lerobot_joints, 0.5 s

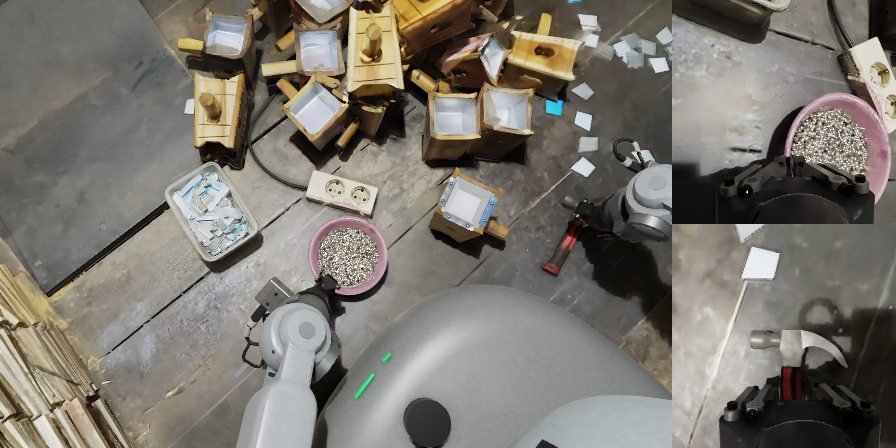R joints -104 62 45 90 106 -20 47, 57 -487 18, 3 -10 -99, -98 -22 0, 26. L joints 38 -70 37 -77 -98 24 -42, 356 -58 46, 17 -34 -92, 0 -94 35, 5. Camera 262 9 1012, 15 -17 -97, -74 -68 0
{"right_j1.pos": -104.4, "right_j2.pos": 62.4, "right_j3.pos": 45.3, "right_j4.pos": 90.2, "right_j5.pos": 106.3, "right_j6.pos": -20.1, "right_j7.pos": 46.8, "right_grip.pos": 27, "left_j1.pos": 38.3, "left_j2.pos": -70.0, "left_j3.pos": 37.2, "left_j4.pos": -77.0, "left_j5.pos": -97.8, "left_j6.pos": 24.4, "left_j7.pos": -41.8, "left_grip.pos": 5}

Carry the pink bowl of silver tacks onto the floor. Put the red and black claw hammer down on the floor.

{"right_j1.pos": -106.8, "right_j2.pos": 62.1, "right_j3.pos": 47.2, "right_j4.pos": 94.0, "right_j5.pos": 108.0, "right_j6.pos": -20.3, "right_j7.pos": 49.0, "right_grip.pos": 0, "left_j1.pos": 38.3, "left_j2.pos": -69.6, "left_j3.pos": 36.7, "left_j4.pos": -79.1, "left_j5.pos": -98.5, "left_j6.pos": 24.6, "left_j7.pos": -43.6, "left_grip.pos": 0}
